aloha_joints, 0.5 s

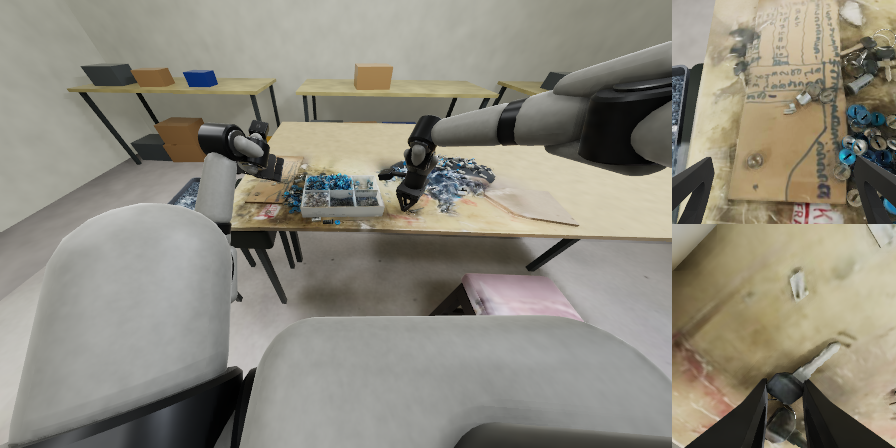R joints -87 25 -91 -66 55 57 -39, 542 -180 12, 2 -1 -100, 79 -61 2, 22. L joints -17 23 10 -127 39 90 19, 595 279 116, 74 11 -66, -3 -98 -20, 89. Torso joints 560. Base. Camera 64 58 418, 70 -1 -71, -1 -100 0
[-0.301, 0.407, 0.167, -2.211, 0.687, 1.562, 0.339, 0.99, -1.517, 0.432, -1.580, -1.149, 0.960, 0.999, -0.689, 0.24, 0.560, 0.000, 0.000, 0.000]

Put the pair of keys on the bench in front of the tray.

[-0.301, 0.407, 0.167, -2.211, 0.687, 1.562, 0.339, 0.99, -1.621, 0.448, -1.585, -1.167, 0.945, 1.018, -0.797, 0.18, 0.560, 0.000, 0.000, -0.001]
